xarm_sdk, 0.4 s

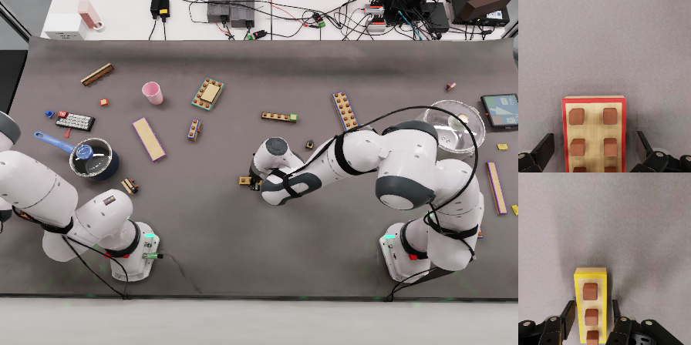R 245 73 17, -1 26 -96, -100 1 1, 44. L 133 978 10, 0 0 -100, -18 -98 0, 89. Camera -154 26 1214, 34 1 -94, 1 -100 -1
right.set_servo_cartesian([244.6, 73.4, 17.5, 179.5, 15.2, -90.5])
right.set_gripper_position(423)
left.set_servo_cartesian([132.8, 977.7, 10.4, -179.9, 0.0, -10.5])
left.set_gripper_position(850)

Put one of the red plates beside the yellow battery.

right.set_servo_cartesian([244.6, 73.4, 17.5, 179.6, 15.2, -90.5])
right.set_gripper_position(417)
left.set_servo_cartesian([132.9, 978.7, 8.3, -180.0, 0.1, -10.6])
